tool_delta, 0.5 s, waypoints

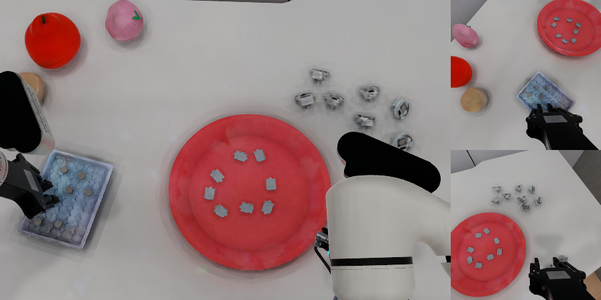R 165 699 130, 19 97 17, 89 -9 -45, 40. L -254 734 221, 19 98 10, 47 0 -88, 19. Camera 780, 0 93 36, 100 0 0

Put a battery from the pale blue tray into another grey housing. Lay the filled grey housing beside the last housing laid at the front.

R556464507505504491499 L500500500500500500501
